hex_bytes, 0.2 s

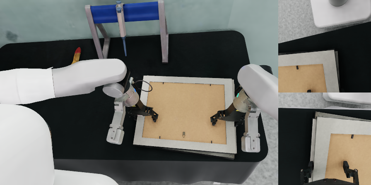R 185 820 346, -22 98 0, -98 -22 3, 69. L -95 819 382, 22 97 -5, -94 23 24, 68. Camera 875, -12 85 51, 99 14 0

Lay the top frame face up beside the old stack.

7F38418068008008000007ED7C0805800800800000
